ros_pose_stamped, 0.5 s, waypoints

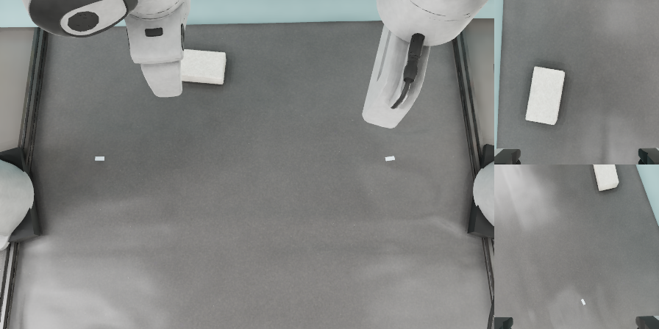R 100 -153 333, -1 3 -100, 95 -30 -2, 78. L 204 127 198, 1 0 -100, -100 -7 -1, 78. Camera -156 11 803, 27 0 -96, -1 -100 0
right_pose: {position: {x: 0.1000, y: -0.1535, z: 0.3332}, orientation: {x: -0.806, y: -0.591, z: -0.004, w: 0.017}}
right_gripper: {position: 0.0780}
left_pose: {position: {x: 0.2038, y: 0.1275, z: 0.1976}, orientation: {x: -0.733, y: 0.681, z: -0.004, w: 0.005}}
left_gripper: {position: 0.0778}

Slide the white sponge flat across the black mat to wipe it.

left_pose: {position: {x: 0.2700, y: 0.1080, z: 0.0612}, orientation: {x: -0.671, y: 0.741, z: -0.002, w: 0.001}}
